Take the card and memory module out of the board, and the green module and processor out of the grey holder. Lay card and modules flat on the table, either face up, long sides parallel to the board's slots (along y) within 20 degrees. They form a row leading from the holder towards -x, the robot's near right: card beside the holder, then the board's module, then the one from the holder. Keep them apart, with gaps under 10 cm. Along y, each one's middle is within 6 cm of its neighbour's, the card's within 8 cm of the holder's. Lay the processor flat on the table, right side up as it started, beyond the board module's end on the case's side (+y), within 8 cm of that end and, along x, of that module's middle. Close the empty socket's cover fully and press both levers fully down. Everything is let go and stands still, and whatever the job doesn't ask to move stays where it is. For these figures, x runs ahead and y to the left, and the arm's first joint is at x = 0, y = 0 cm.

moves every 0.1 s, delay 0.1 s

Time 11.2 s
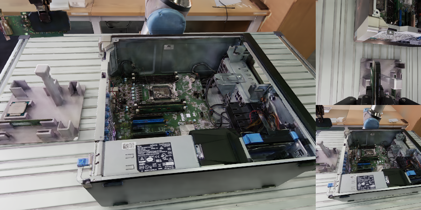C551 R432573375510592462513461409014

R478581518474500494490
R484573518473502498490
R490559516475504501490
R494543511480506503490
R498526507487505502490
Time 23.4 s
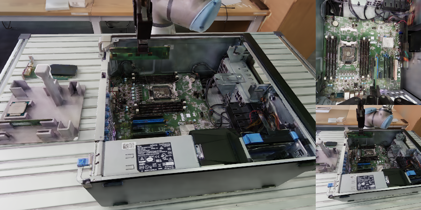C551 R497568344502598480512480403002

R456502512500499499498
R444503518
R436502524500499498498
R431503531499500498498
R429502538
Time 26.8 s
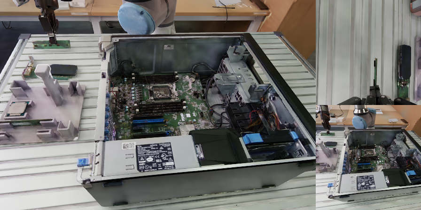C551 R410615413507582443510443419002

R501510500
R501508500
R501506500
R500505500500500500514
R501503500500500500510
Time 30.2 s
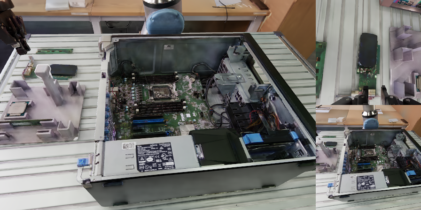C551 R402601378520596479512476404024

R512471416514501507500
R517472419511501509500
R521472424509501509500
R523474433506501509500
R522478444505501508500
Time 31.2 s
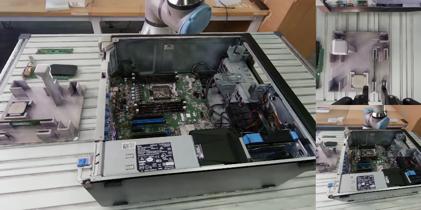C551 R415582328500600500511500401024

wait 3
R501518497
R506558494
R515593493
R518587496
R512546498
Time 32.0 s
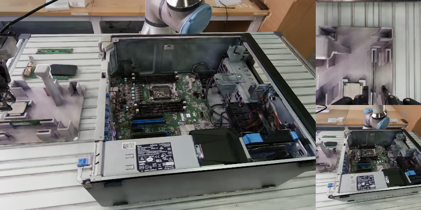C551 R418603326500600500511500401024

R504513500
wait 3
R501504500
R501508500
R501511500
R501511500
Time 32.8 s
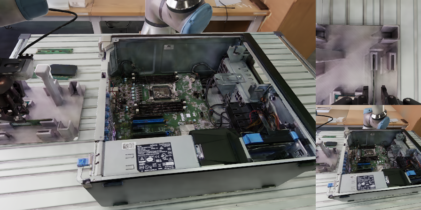C551 R420612326500600500511500401024

R501511500
R501511500
R501510500
R500508500
R500505500
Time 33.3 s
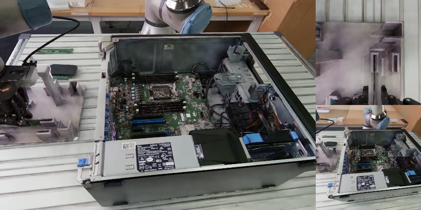C551 R420617326500600500511500401024

R501503500
R501501500500499500476
R501500500500499500476
R500500500500499500478
R500500500500500500495
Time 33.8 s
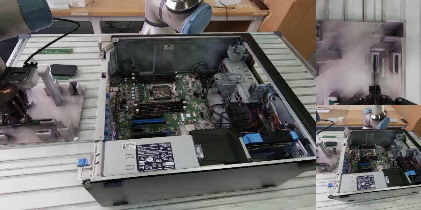C551 R420617326500600500512500401004

R500499500
hold
R500497500
R500495500
R500492500
R499489499
R499487499
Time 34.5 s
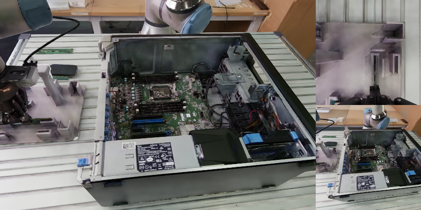C551 R420616326501600501512500401002

R499486499
R499485499
R499484499
R499484499
R499484499
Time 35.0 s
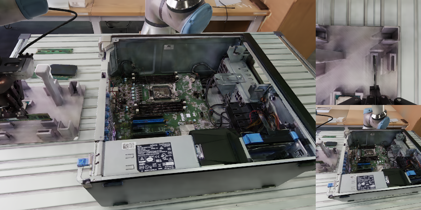C551 R420611326501600501512500401002

R499489499
R499494499
R500498499
R499498499
hold
hold
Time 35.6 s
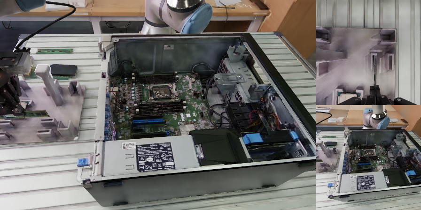C551 R420608326501600500512500401002

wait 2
R489488511497500499498
R466461536490500498498
R448436560484500498498
R455440559485500499498
R478468532492500500498
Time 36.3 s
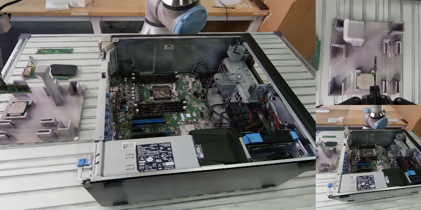C551 R407592339502599487512487401002

R495493509
R501502500
R501502500
R501502500
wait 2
R499503505
R494508518500500498498
R488515538499499496498
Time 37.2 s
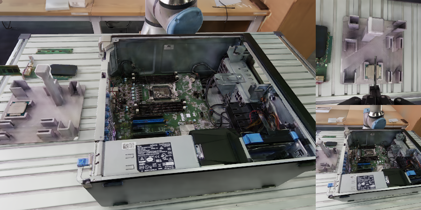C551 R404588345502599483512483402002

R484521557497499494498
R484527573495498493498
R487529583493498493498
R492530590490499494498
R499529591488500495498
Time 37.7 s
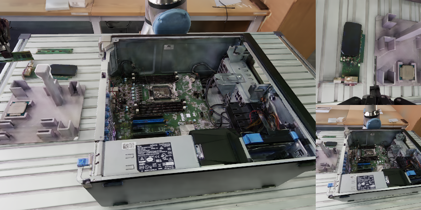C551 R398599374512597477512475404002

R505527590486500497498
R511524584485501499498
R515522576484502501498
R518518565485503503498
R518514554487503505498
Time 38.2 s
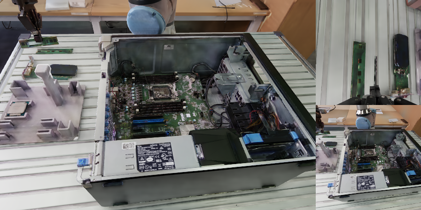C551 R401611412515588456510454412002

R517511543489503505498
R512506531492503505498
R507503519495502503498
R503501508498501502498
R500500503
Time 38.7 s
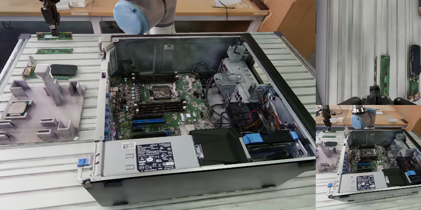C551 R407615427508582443510443418002

hold
hold
hold
R500504500
R500509500
R500510500
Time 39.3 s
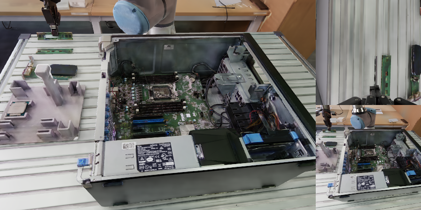C551 R407616428507582443510443419002

R500507500
R500505500
R500504500500500500514
R500503500500500500510
R500502500500500500509
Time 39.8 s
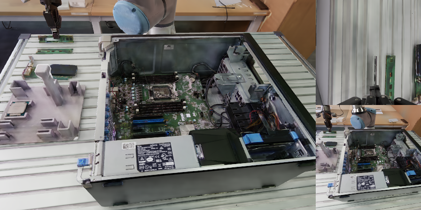C551 R407619428507582443510443419009

hold
R500500503
R500499505
R500499508
R499499508
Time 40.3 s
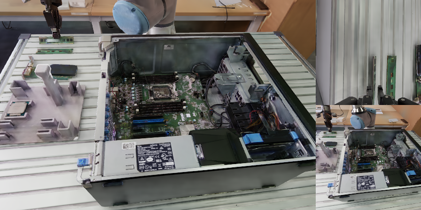C551 R407619429507582443510443419012

R499499506
R499494505
R499489505
R499484504500500500540
R499484502500500500540
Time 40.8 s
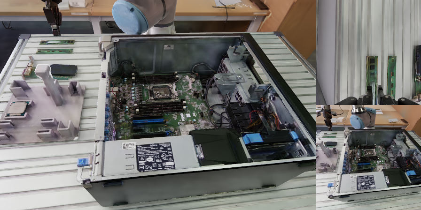C551 R407616431507582443510443419013

R499489501500500500540
R499495501500500500532
R499499501500500500519
R500499501500500500506
hold
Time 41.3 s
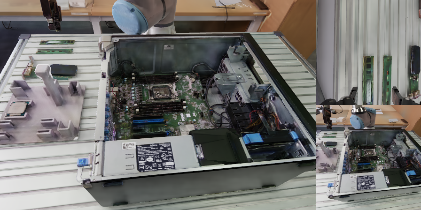C551 R407613431507582443510442419060

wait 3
R499500498501498501500
R496499492502494502500
R492497482505487503500
R488494471507480504500
R485492460509473505500
R483490450509468507500
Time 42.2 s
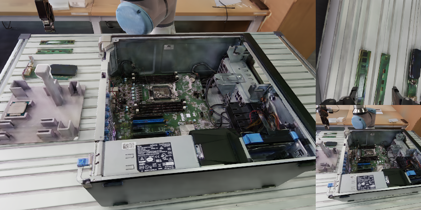C551 R404611425513586450527449418060

R483487440510464509500
R484484430511462510500
R486481421511461512500
R490478414510460512500
R497476410509460513500
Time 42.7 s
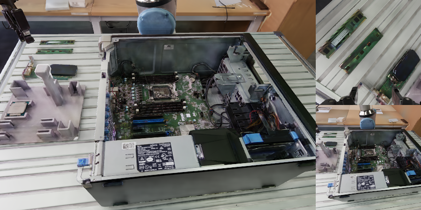C551 R397604395520595476575469441060

R503474408508461513500
R511473409507464513500
R515474413506467512500
R519476422505472511500
R520480434504477509500
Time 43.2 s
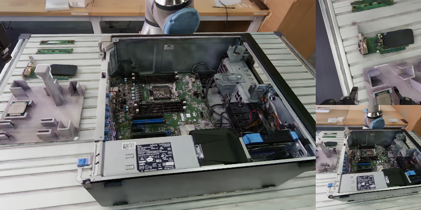C551 R400591355508600496599492491060

R518484450502483507500
R512490469501489504500
R505497486501495502500
R501500496
R501502499
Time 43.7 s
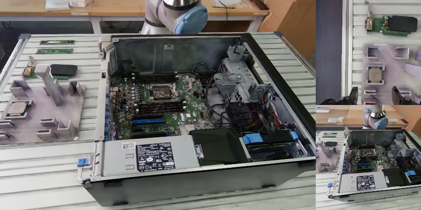C551 R405585338500600500599500511060

hold
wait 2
R501519499
R503557499
R508590501
R510583503
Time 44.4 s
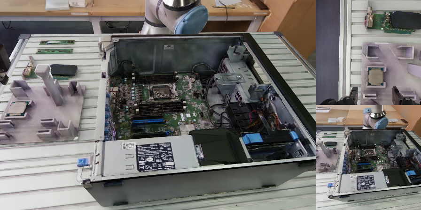C551 R406597338500600500599500511060

R507544503
R502512501
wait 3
R500503500
R500507500
R500510500
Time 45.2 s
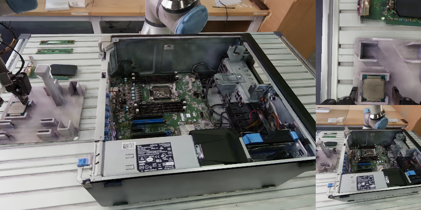C551 R408614338500600500599500511060

R500510500500501500500
R500510500
R500511500
R500509500
R500507500
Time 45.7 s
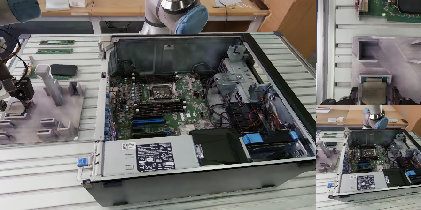C551 R408618338500600500599500510060

R500504500
R500504500
R500501500500500500460
R500500500500500500460
R500499500500500500460
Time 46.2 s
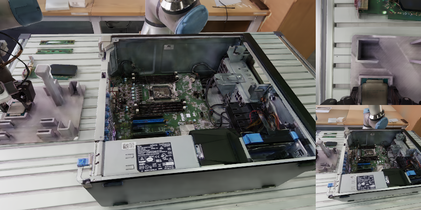C551 R408620338500600500599500510052

R500499500500500500460
R500498500500500500460
R499498500500500500460
R499496500
R499495500
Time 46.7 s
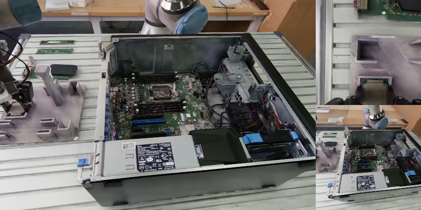C551 R408620338500600501599500510045

R499492500
R499490500
R499486500
R499485500
R499483500
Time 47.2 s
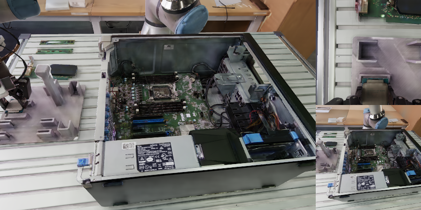C551 R408616338500600501599500510045

R499484500
R499489500
R499495500
hold
hold
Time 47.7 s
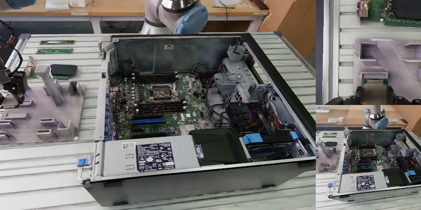C551 R408611338500600501599500510045

R492485509
R477456530
R466428550
R471433548
R486463527
R496490508
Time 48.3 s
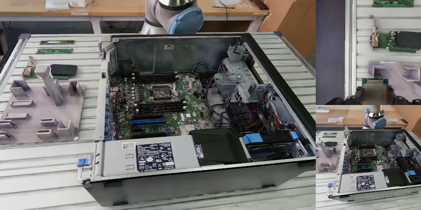C551 R399590353500600500599500510045

hold
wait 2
R500502506
R503506523
R508513546
R516520567500499500490
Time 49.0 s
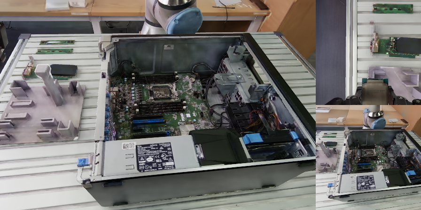C551 R399590358500600500599500510045

R525527580
R536531587
R547535586
R556537579
R561538568
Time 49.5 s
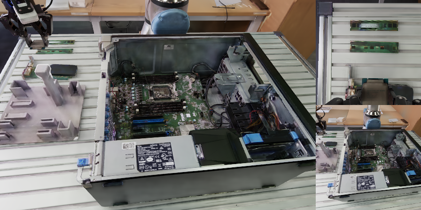C551 R413603395500600500599500511045

R560536555499499500490
R554531541
R544525527
R528516515
R513508506
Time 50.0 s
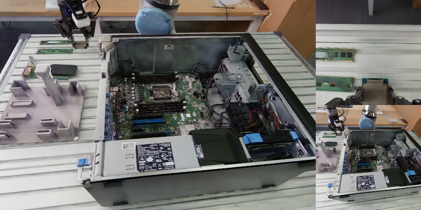C551 R436617415500600500599500512045

R503502501
hold
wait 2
R501504500
R501508500
R501510500
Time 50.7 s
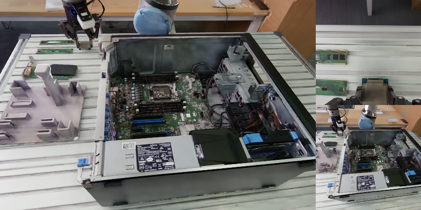C551 R439619417500600500599500512045

R500507500
R500506500
R500506500
R501505500500500499514
R501503500500500499514
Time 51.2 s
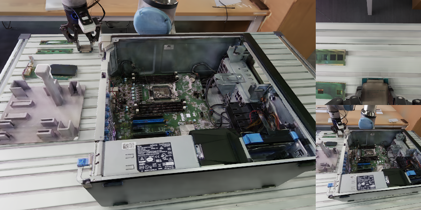C551 R439622417500600500599500512045

R501501500500500500514
R500501500501500500507
R500495500
R500489500
R500484500500500500468
